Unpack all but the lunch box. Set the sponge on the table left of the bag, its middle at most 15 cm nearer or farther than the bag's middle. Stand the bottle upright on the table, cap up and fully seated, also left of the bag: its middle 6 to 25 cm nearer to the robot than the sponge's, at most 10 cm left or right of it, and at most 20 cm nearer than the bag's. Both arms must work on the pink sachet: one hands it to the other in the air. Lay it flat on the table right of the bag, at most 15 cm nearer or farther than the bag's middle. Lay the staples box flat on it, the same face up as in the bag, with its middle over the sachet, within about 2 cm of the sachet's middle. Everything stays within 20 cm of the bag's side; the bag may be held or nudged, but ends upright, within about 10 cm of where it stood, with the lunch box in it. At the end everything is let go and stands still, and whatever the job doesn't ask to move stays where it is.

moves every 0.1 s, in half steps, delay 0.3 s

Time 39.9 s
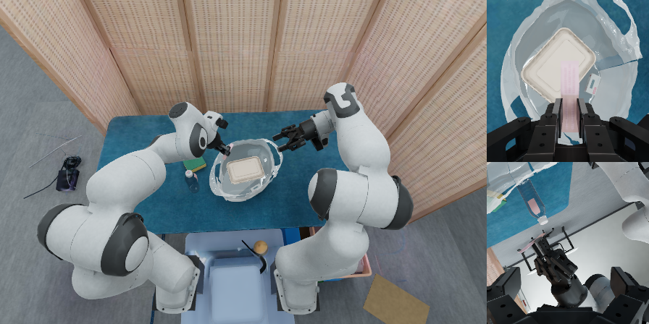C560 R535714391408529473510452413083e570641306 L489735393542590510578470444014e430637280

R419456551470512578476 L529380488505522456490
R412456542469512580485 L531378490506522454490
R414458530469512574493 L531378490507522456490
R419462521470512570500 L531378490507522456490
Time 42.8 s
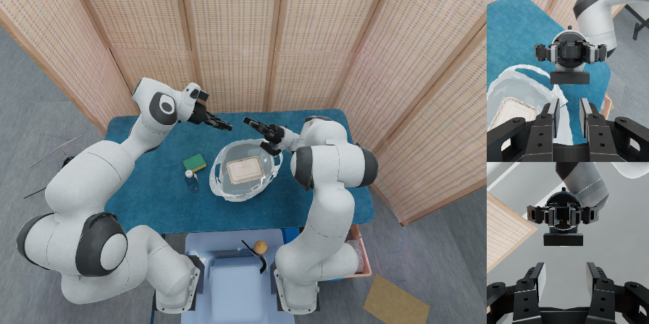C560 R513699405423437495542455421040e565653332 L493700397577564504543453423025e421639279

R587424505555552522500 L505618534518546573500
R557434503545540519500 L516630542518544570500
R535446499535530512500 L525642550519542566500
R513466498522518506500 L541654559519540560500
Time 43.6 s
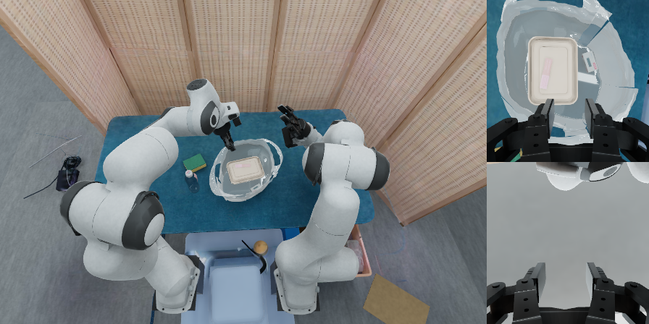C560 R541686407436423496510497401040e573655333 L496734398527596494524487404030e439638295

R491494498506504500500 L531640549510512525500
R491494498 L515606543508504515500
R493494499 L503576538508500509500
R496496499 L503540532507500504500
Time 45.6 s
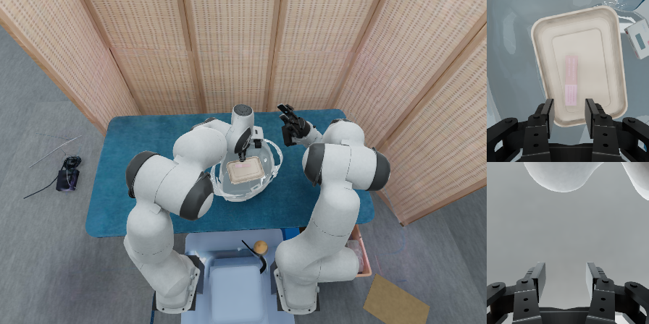C560 R540685407436423495508500400040e573654332 L505770407499600500508500400030e462647315

L498498496
L498498496
L498498496
L500514497
L501530496
L501562496
L501594496
L503602497
L504600498
L504574501
L506548503
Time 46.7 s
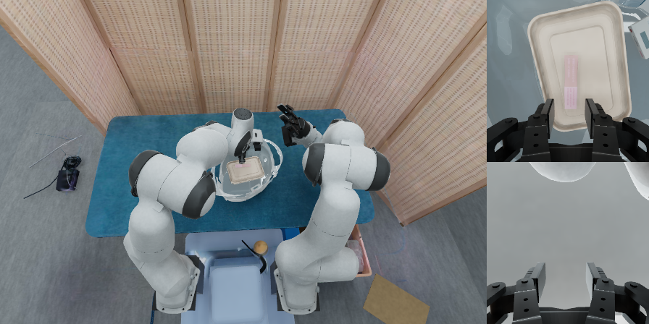C560 R540685407436423495508500400040e573654332 L505776406498600501508501400030e464648316

L506528505500502494500
L507518504500502494500
L507516504498502493500
L506518503497502495500
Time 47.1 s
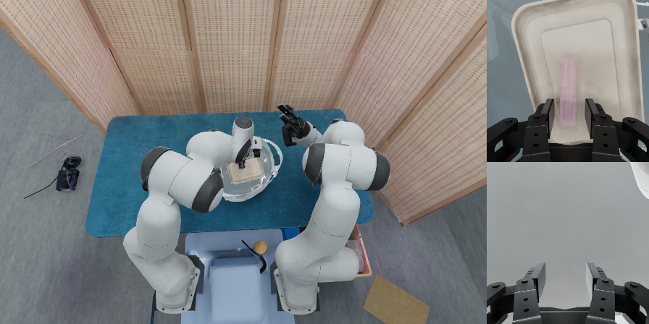C560 R540685407436423495508500400040e573654332 L505786406497600500508501400030e468652321

L506520503498504496500
L506522503498504496500
L506520503498504496500
L506516503498504496500
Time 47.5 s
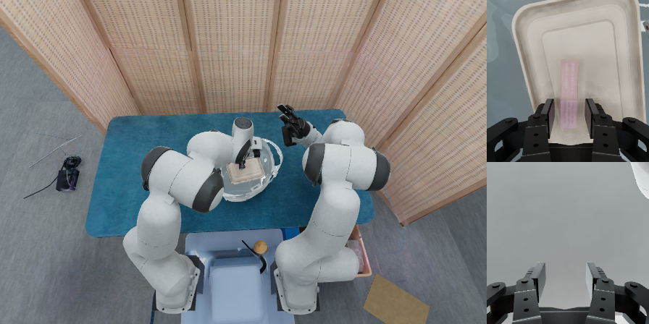C560 R540685407436423495508500400040e573654332 L505787406498600501509501400030e468652321

L504514504498504496500
L506512505500504494500
L504510504
L503508503
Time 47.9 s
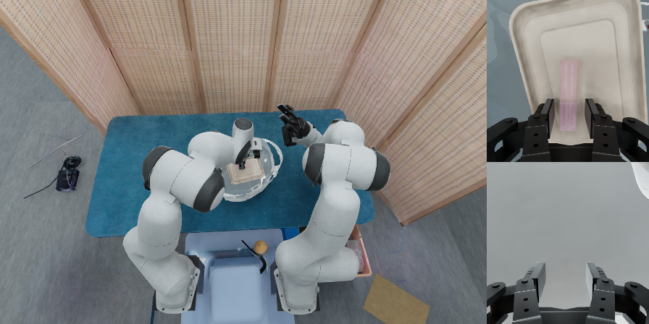C560 R540685407436423495508500400040e573654332 L505788406498600500508501400030e468653322

L503506503
L503506503
L501506501
L501506501
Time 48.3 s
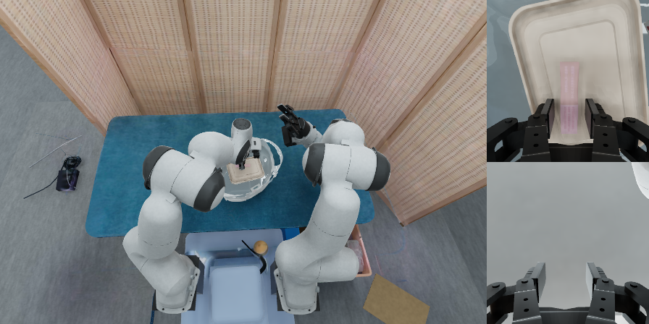C560 R540685407436423495508500400040e573654332 L505789406500600500507500400030e469653322

L501506501
L501506501
L501506501
L501506501
L501506501
L501506501
L501506501499498501469
L501506501499498501469
L500506500499498501472
L497508500499498501481
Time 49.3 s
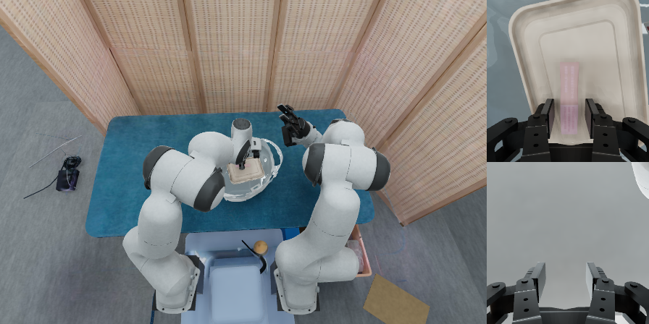C560 R540685407436423495508500400040e573654332 L505789406500600500507500400029e469653322

L494508500499498501485
L494508500499498501485
L494508500499498501486
L494508500
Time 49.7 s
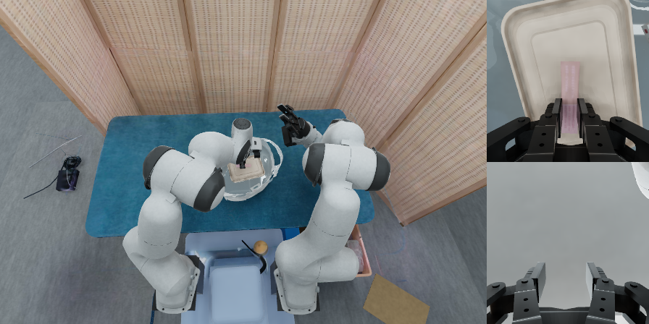C560 R540685407436423495508500400040e573654332 L506789406501600500507500400014e469653322

L494508500
L494508500
L494508500
L494508500
L494508500
L494508500
L494508500
L494508500
L494508500
L494508500
L494508500
L494508500
L494508500
L494508500
L494508500
L494508500
L494494500
L494478500
L494458500
L493436499
L486400495499500499490
L478368488497500495490
L468342482497500492490
L461330478498500490490
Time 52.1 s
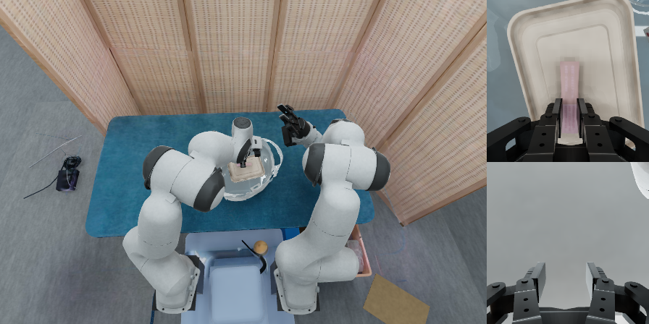C560 R540685407436423495508500400040e573654332 L507787408502600501507501400014e468653321

L457328473498500490490
L456332466498502490490
L455340460497502492490
L457346458497502492490
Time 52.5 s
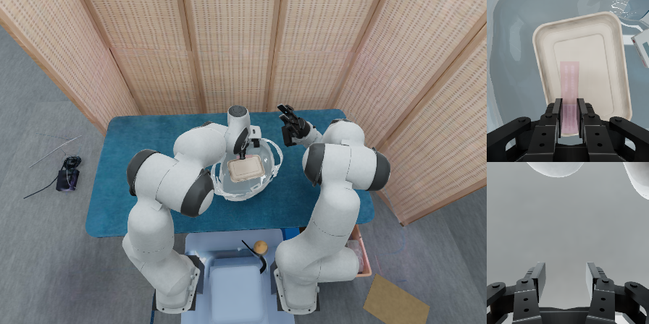C560 R540685407436423495508500400040e573654332 L506769410507600502508502400014e461647315

L455348460497502492490
L457348461497502492490
L457348464497502492490
L457348467497502492490
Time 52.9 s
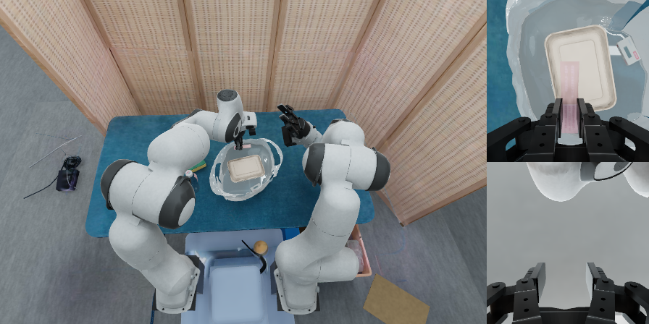C560 R540685407436423495508500400040e573654332 L504748409514599503508502400014e451641306

L457350467495502490490
L460350467495502490490
L460352467495500488490
L463352467495500488490
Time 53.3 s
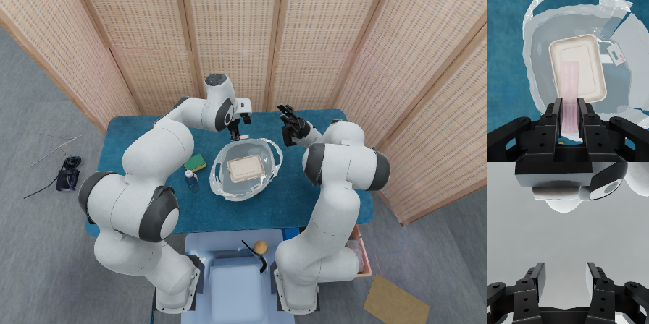C560 R540685407436423495508500400040e573654332 L500728408520598504508502400014e444638298

R484500499 L463354467495500488490
R470500497 L463354467495502488490
R432500495 L463358467495502488490
R401500494 L463362467494502489490
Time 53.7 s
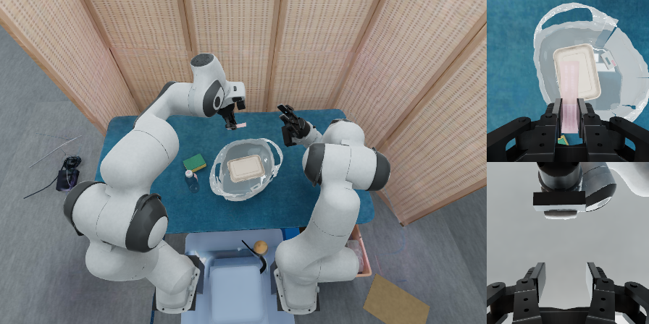C560 R540685407436423495508500400040e573654332 L497707407526597505508503400014e439637292

R373500491 L466390469494500492490
R359498489501506499500 L467414471494500495490
R366496490500508500500 L474448472494500497490
R378496492500510500500 L477472472493500499490
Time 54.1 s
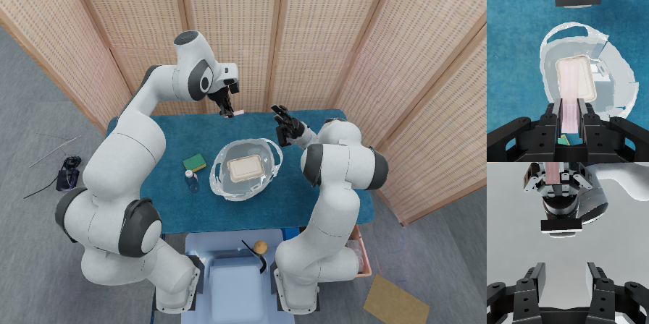C560 R532685406436423493511500401040e571654332 L495688407532595505508503400014e437637289

R412498496500510500500 L477486472492500500490
R439498499500512500500 L477490472492500500490
R469500505501512501500 L477490472492500500490
R488500508500512500500 L477490474492500500490
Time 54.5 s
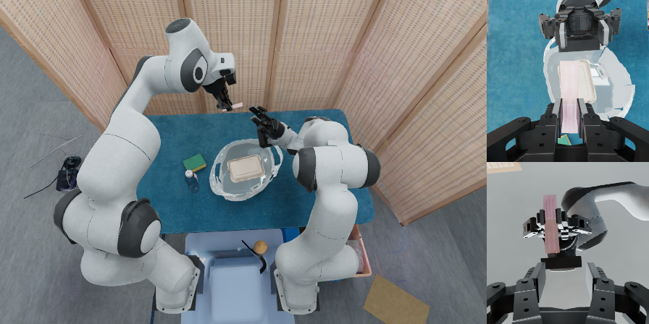C560 R514685404436423492512500401040e566652331 L494681407534594506508504400014e436637289

R495500509500510500500 L480488477494500500490
R496500507500510500500 L486490482
R496500507500510500500 L494492486
R496500507500510500500 L498496490
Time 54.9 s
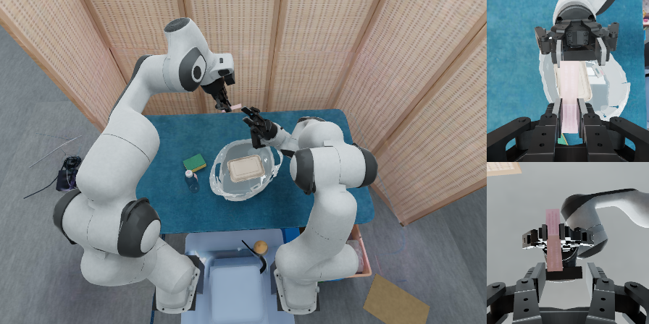C560 R507685403436424493511500401040e564652330 L493681405534594504507501400014e436637289

R496500504500508500500 L501502496
R496500502 L501506499
R494500500 L503508500
L503508500
